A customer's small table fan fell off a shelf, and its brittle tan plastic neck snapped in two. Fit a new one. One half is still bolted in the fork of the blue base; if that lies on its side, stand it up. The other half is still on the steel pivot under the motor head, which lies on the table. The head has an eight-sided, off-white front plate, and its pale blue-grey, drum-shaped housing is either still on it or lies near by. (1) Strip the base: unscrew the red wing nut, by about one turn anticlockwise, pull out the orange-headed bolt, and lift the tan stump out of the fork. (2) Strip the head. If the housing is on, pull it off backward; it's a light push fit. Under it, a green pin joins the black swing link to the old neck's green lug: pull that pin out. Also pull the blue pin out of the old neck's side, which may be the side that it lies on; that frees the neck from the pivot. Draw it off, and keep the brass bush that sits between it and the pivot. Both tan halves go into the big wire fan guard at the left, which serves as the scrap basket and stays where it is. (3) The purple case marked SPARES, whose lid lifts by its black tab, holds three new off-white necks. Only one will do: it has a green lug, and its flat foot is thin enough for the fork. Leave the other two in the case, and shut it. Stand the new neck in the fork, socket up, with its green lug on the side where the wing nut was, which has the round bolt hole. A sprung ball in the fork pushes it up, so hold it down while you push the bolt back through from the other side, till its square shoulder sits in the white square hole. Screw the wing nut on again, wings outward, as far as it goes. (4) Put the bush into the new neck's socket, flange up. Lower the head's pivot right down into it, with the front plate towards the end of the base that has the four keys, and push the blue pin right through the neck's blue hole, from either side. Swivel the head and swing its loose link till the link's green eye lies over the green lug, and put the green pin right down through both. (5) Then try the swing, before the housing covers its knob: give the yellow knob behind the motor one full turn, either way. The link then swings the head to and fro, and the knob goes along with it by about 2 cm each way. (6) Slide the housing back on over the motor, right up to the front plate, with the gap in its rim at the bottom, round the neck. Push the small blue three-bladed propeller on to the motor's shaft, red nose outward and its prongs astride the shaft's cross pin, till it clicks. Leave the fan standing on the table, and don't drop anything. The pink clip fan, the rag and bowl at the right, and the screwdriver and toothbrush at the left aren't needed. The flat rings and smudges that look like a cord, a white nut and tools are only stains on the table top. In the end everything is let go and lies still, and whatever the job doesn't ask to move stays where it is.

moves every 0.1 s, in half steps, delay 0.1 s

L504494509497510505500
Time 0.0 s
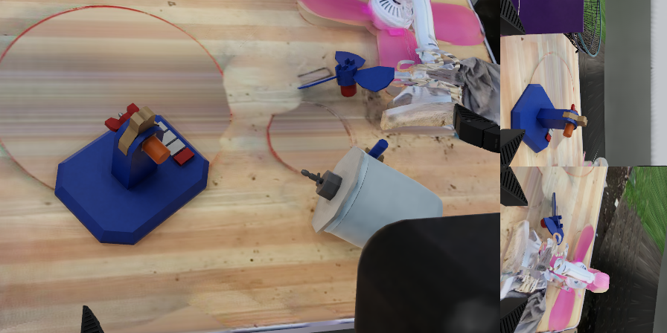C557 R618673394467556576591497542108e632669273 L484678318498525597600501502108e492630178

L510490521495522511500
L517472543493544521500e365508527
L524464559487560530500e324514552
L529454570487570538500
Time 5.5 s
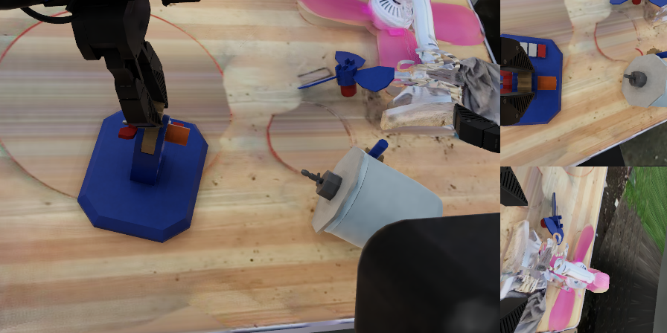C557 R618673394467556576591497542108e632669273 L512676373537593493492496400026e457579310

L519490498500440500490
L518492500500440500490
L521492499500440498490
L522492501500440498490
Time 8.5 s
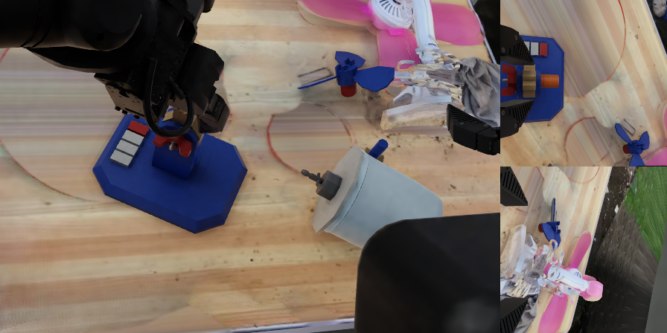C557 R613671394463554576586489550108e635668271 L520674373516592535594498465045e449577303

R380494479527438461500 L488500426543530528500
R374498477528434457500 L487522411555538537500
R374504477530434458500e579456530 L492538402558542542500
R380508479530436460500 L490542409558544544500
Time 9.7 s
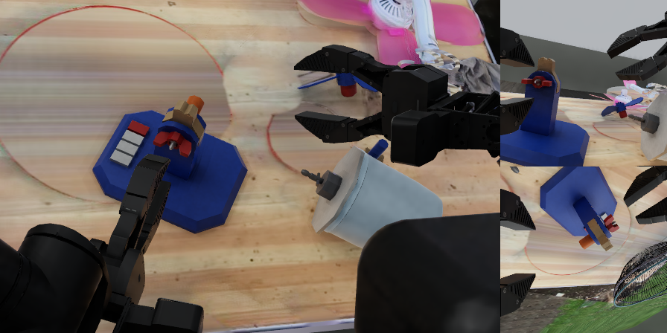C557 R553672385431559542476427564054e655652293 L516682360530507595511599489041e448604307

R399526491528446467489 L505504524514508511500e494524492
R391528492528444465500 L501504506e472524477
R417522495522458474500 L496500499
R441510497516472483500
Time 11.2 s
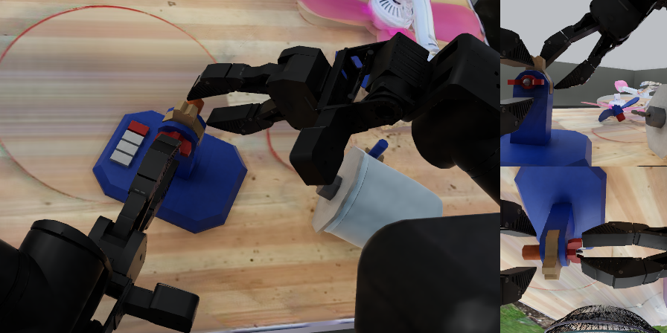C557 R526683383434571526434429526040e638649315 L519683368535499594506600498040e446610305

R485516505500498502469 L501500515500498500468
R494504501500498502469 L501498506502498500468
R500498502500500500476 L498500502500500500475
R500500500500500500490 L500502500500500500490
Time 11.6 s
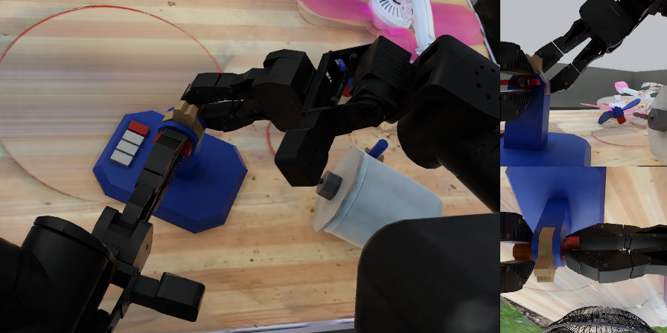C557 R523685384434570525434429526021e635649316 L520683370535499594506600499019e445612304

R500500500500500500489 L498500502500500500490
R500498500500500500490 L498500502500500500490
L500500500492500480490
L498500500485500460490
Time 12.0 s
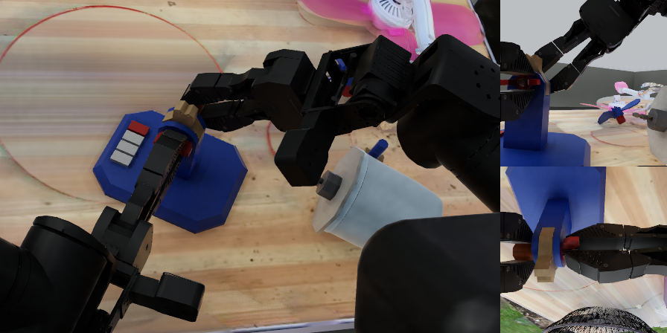C557 R523685384434571525434429526021e635649316 L520683370535499594509600498019e444613303

L498500502477500439490
L498500502471500428490
L498500502471500422490e470546450
L498500500471500420490e481554457
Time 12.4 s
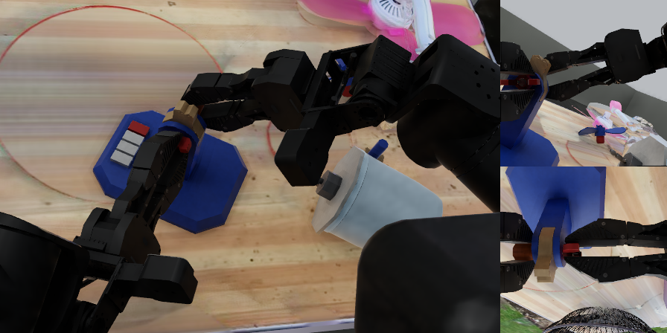C557 R523685384434571525434429526021e635649316 L519683370535500594551584481019e439617296

L498502500470500417490
L498502500468500415490
L498502500467500410490
L498502500466498406490
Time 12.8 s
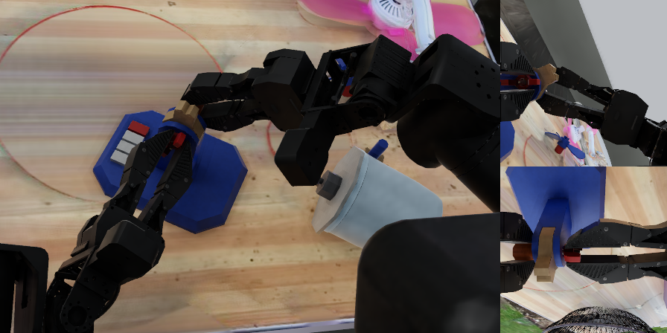C557 R523685384434571525434429526021e635649316 L519683370535501594589532466019e439628290

L498502500463498401490
L498504498463498399490
L498504498469498411490
L498504498471498422490
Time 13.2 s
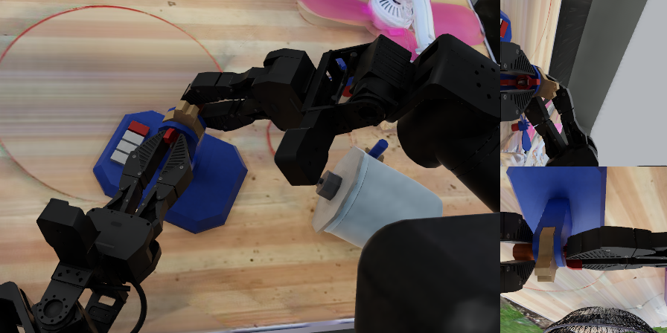C557 R523685384434571525434429526021e635649316 L519683370535500594585458468019e444641286

L499502496470498425490e495528460
L499502496470498425490e484526443
L499500496468498417490
L498500498466498408490
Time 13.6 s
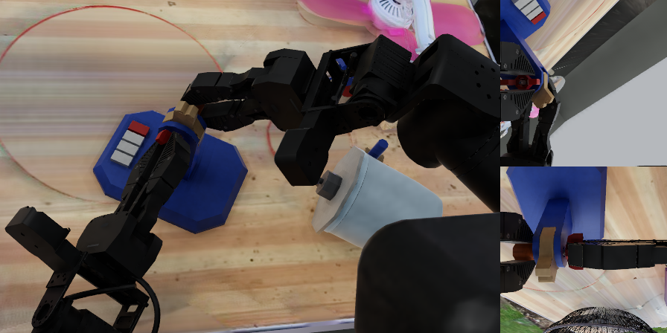C557 R523685384434571525434429526021e635649316 L519683369535500593549415481019e444646279

L498500498468498417490
L498500498471498428490
L498500500485500460540
L500500500494500488540
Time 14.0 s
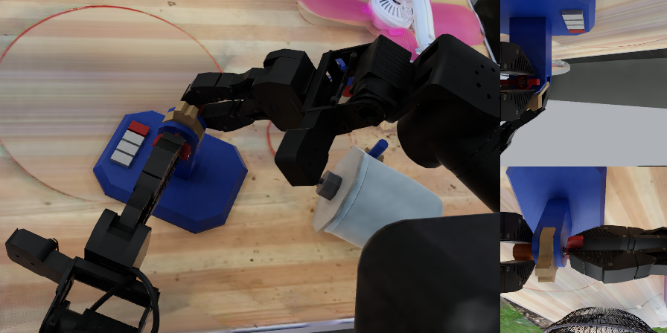C557 R523685384434571525434429526021e635649316 L519683369535500594497400501021e440648270

L500500500498500500534
L500502500500500500516
L498502502500500500505
L498502502
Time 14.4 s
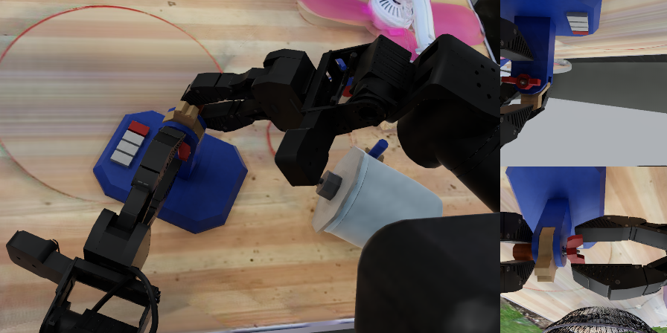C557 R523685384434571525434429526021e635649316 L519683369535500594494400502057e440648269

hold
hold
L498502500510500529500
L498502500520500556500
L501508496527500578500
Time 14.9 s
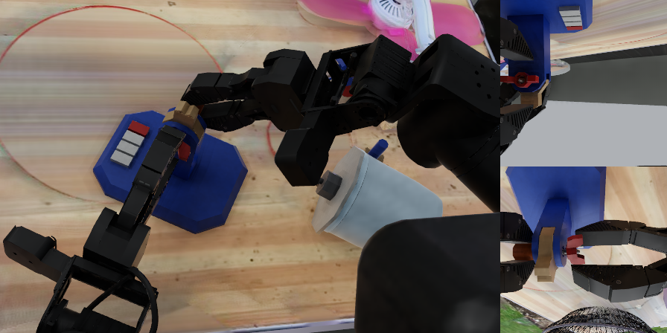C557 R523685384434571525434429526021e635649316 L518682369535500594508400497057e440647271

L501510496532500592500
L499510496529500587500
L498510500527500578500
L498508502528502576500e504482530
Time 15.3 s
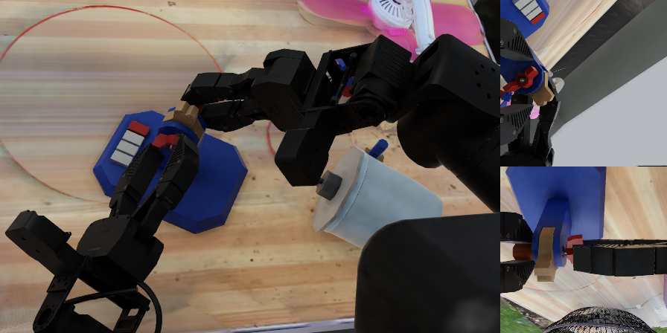C557 R523685384434571525434429526021e635649316 L519682368534500594562425478057e444645282

L495506503529502578500e490478510
L486506509534498592500
L490500510540498602500
L489496512540498602500
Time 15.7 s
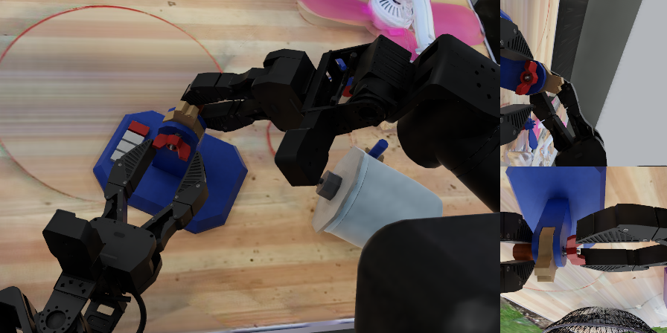C557 R523685384434571525434429526021e635649316 L520684367536501593592481465057e442638286

L492494508537498597500
L497490505537500590500
L500490502534502586500
L502492502530500583500
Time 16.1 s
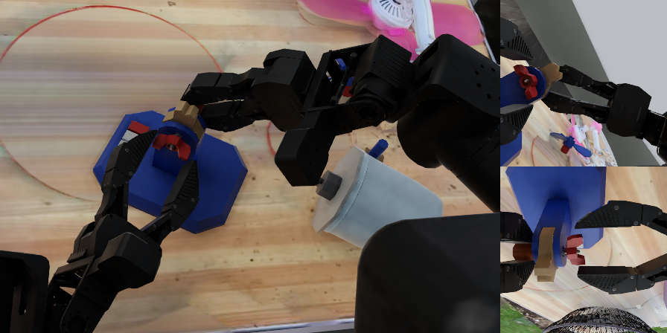C557 R523685384434571525434429526021e635649316 L518684368535500594579554471057e437626289

L502492500531500581500
L507492497529502578500
L507492497528502576500e516474528
L509492498525504563500e517486526
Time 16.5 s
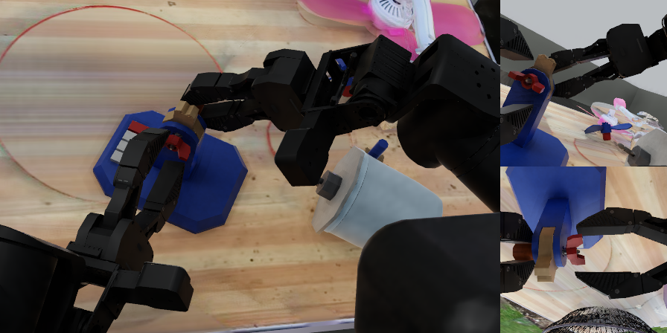C557 R523685384434571525434429526021e635649316 L518684369534500594534593488057e438617294

L507496497519502550500
L505500497508502527500
L505500497503502507500
hold
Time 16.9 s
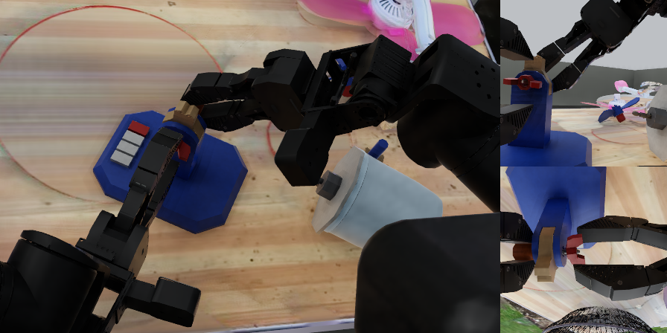C557 R523685384434571525434429526021e635649316 L519683368535500594506600498057e441615298

hold
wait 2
L503500503516496510488
L505500505535492518488
L506506501522494511460
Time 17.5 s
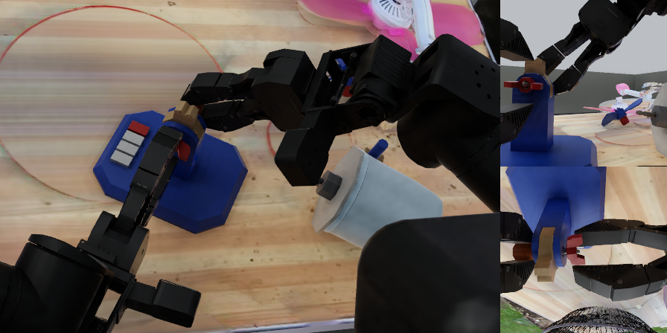C557 R523685384434571525434429526021e635649316 L519682369534493594501600508052e442618299

L502508500503498503460e501520494
L498498502500500500468
L496500501500498500485
L498500500500498500490
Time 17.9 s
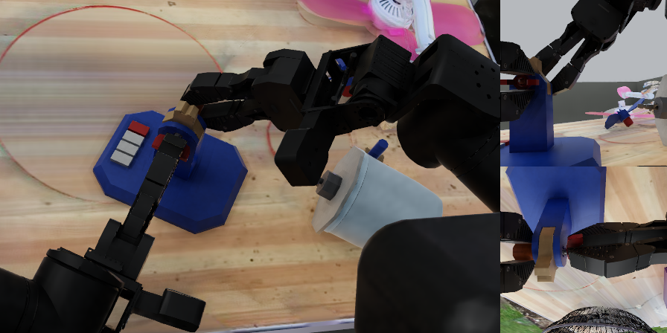C557 R523685384434571525434429526021e635649316 L519683369533488594498599513019e445623300

L498500502500500500490
L498500502500500500490
L498500502488502483490
L498500500474504463490
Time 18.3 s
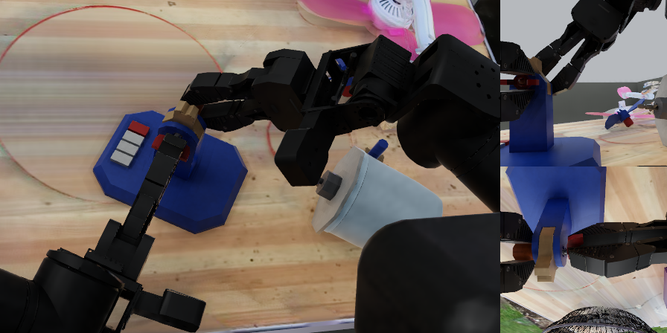C557 R523685384434571525434429526021e635649316 L519683369533489594500599512019e444623299

L496500499463506444490
L496500499457508435490
L496500499462506426490
L496500501468502423490
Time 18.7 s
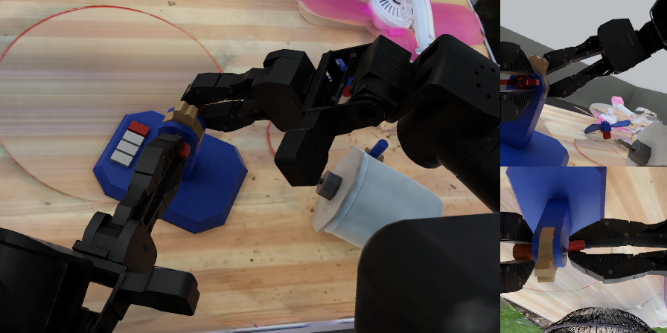C557 R523685384434571525434429526021e635649316 L519683369535499594541590486019e437620292

L496502499469498419490
L496502499468498417490
L498504500469500413490
L498504500467500410490
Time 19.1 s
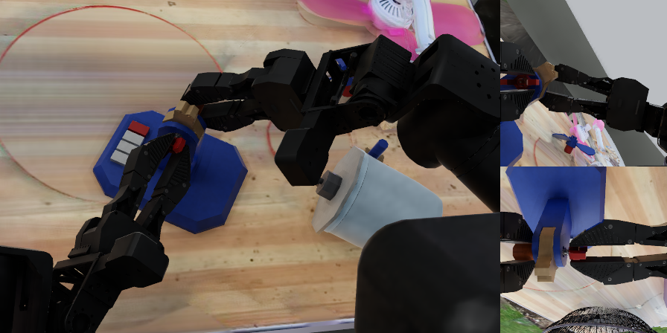C557 R523685384434571525434429526021e635649316 L519682368535500594583546469019e436627287

L498504500463500403490
L497504497462500397490
L499504496465498402490
L499504496465498410490
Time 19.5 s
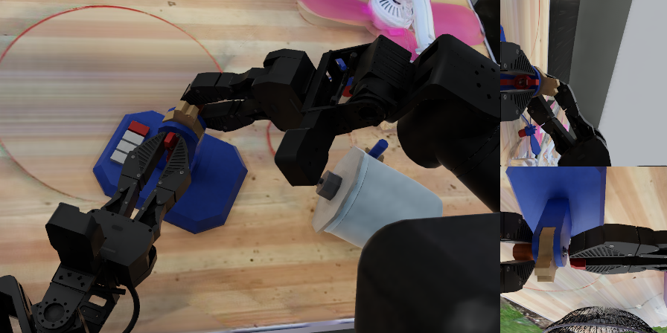C557 R523685384434571525434429526021e635649316 L519682369536500593589471466019e442639284

L499504494467500419490
L500502492470498423490e495526458
L499502494469498419490e487524442
L499502494467500412490
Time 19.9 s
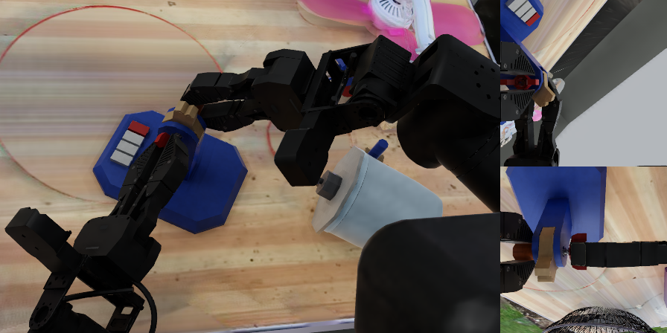C557 R523685384434571525434429526021e635649316 L518683369535499594556420478019e443646279

L501500494461500403490
L501500494458498396490
L501498496464498408490
L501498496470500423490
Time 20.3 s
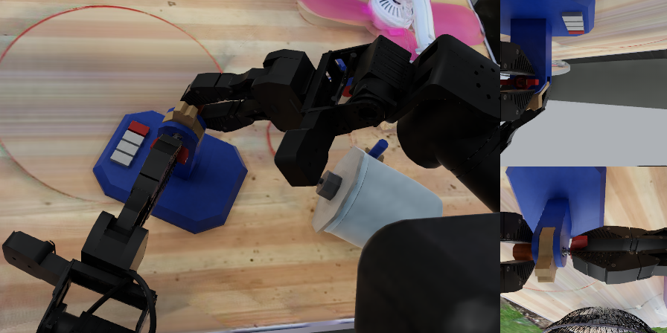C557 R523685384434571525434429526021e635649316 L518683368535500594491400503019e439647268

L496498483485502460490
L490498471496500489490
L495500478
L500500492
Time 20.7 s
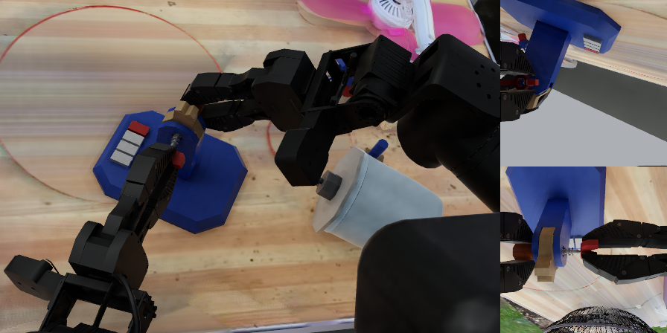C557 R523685384434571525434429526021e635649316 L517683365535501594467407513019e437646263

hold
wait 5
L491500484
L485500466500502502490
L486506464484514525490
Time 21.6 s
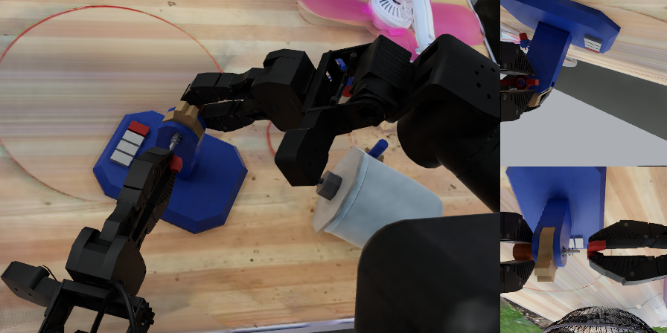C557 R523685384434571525434429526021e635649316 L516683362535500594467406513019e435644261

L488506471471526545490
L484492482470528553490
L486492482468528552490
L482494480461522546490
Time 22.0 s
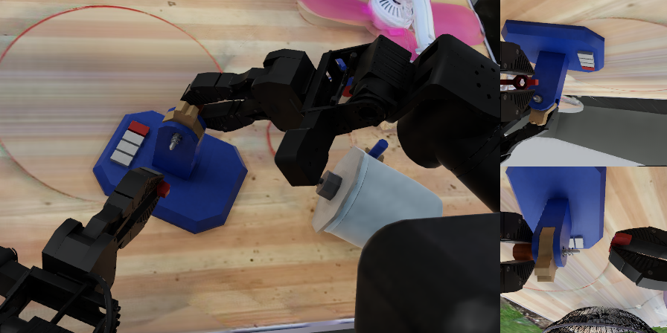C557 R523685384434571525434429526021e635649316 L513686356545533583502407536019e427631258

L480500479454514541490
L481504477452514532490
L478506479450514523490
L475512482458528515490
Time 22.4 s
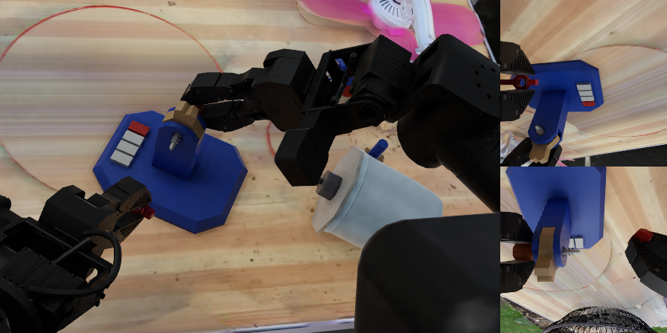C557 R523685384434571525434429526021e635649316 L509690349540571557531431565019e423621258

L476514488468544507490
L463524493474550517490
L464526496480554524490
L475528494489560539490
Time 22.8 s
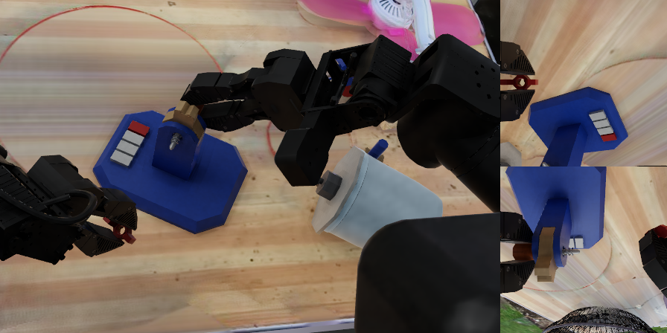C557 R523685384434571525434429526021e635649316 L505695343545587522560452565019e423616262

L474530496496564552490
L485528493498568555490
L485528493498568555490
L489540495497546538490
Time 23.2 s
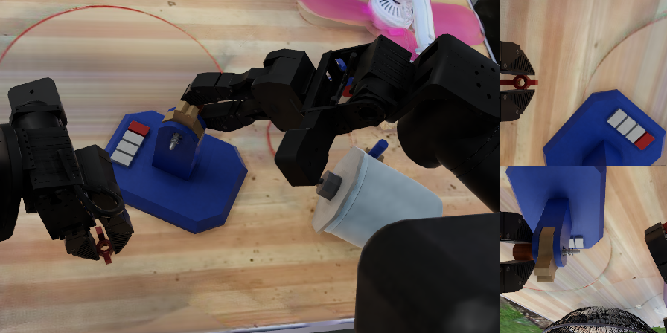C557 R523685384434571525434429526021e635649316 L501702340516599503595484529019e428619277

L494550499499526522490
L492540498498510510490
L499522496
L498508502500500500516e501492506
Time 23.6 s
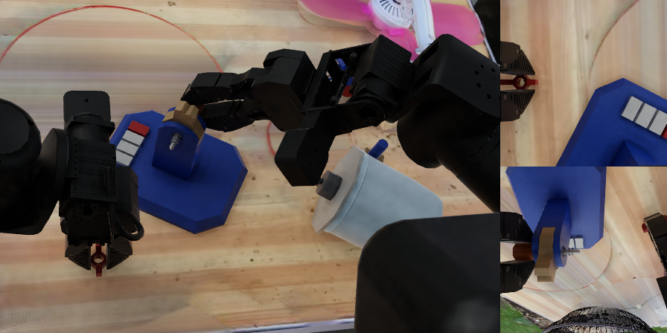C557 R523685384434571525434429526021e635649316 L500709340502600501599498512019e433621286

L500504500500500500516e501490506
L500500502500500502513
L502500500500500500506
hold
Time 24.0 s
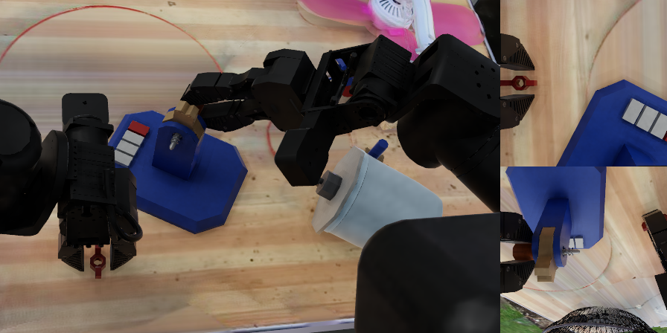C557 R523685384434571525434429526021e635649316 L499710339502600501599498512032e433620286

hold
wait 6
L500486500
L500472500
L505446507504502501500
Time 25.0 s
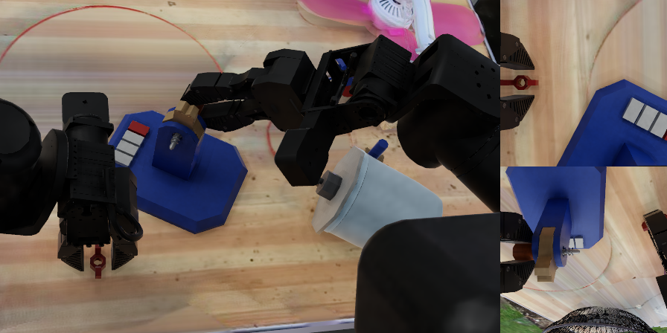C557 R523685384434571525434429526021e635649316 L499709339502600500599498512033e433619286

L507426514508504500500
L530414550532516495500
L547410581553526492500e489466493
L560408586559532491510e492468498
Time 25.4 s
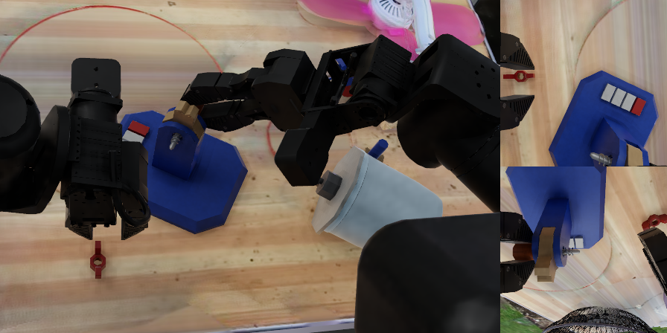C557 R523685384434571525434429526021e635649316 L503694347504599516600495504033e431615285

L557408585557534493510
L556414578551536493515
L550418577546536496510
L537440556533528497506
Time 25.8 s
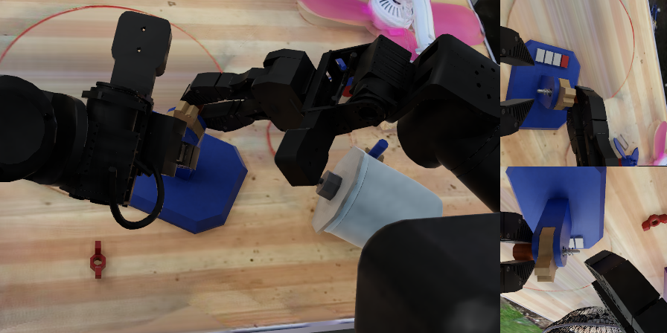C557 R523685384434571525434429526021e635649316 L515676364518584550597493477045e430610285

L525460536523518499500
L509484516510508500500
L503494505
hold
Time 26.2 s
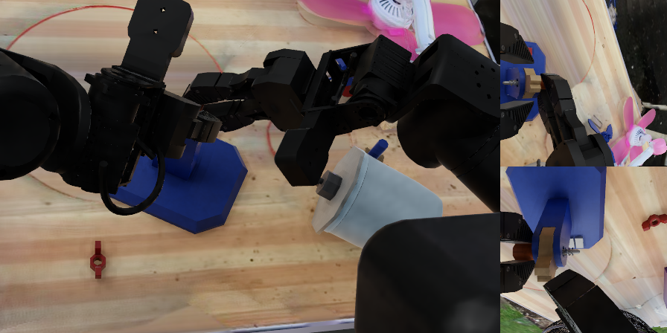C557 R523685384434571525434429526021e635649316 L519669371525577559594496465049e430609286

hold
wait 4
L506516512500500502500
L512532521501500504500
L514540522
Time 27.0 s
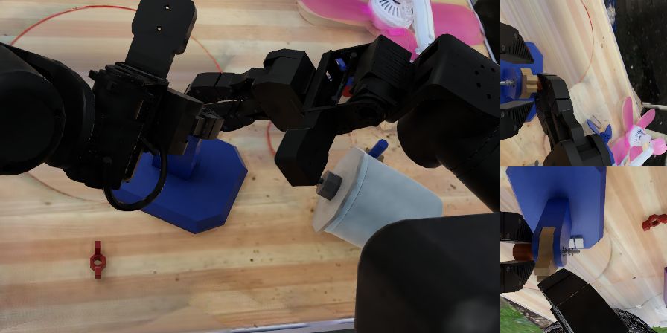C557 R523685384434571525434429526021e635649316 L520670373524576560594498465049e431609287

L510538519
L503522513498500500466
L499510504498500500466
L498504500500500500473
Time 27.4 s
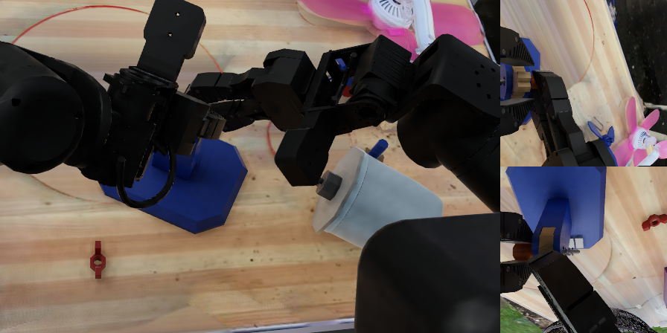C557 R523685384434571525434429526021e635649316 L522676376524577559594498465034e434612291

L500502498500500500489
L500502498500500500490
L498502498500500500490
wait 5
L500504498
L500506498
R502500509 L500506498
R507500516 L500508498
